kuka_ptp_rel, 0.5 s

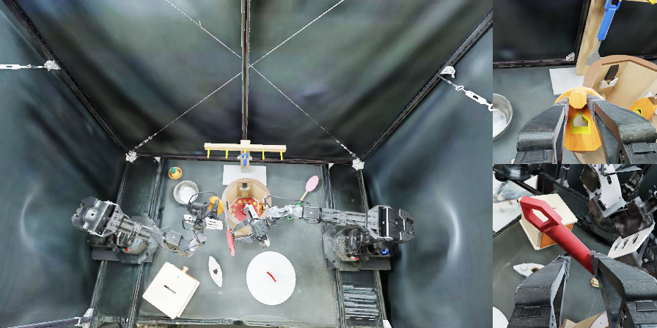R joints -11 -8 23 76 31 -105, -24 22 300, -36 86 -36, 83 47 30, 20. L joints -14 -3 30 72 79 -127, 119 115 236, 90 -25 -35, -20 -96 18, 18. Camera -204 -17 1252, 44 0 -90, 3 -100 1

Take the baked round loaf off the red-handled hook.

R: PTP_REL {A1 0.15, A2 -0.01, A3 -0.03, A4 -0.08, A5 -0.07, A6 0.16}
R: GRIP(14.5)
L: PTP_REL {A1 0.05, A2 0.08, A3 0.01, A4 0.05, A5 -0.08, A6 -0.05}
L: GRIP(13.1)
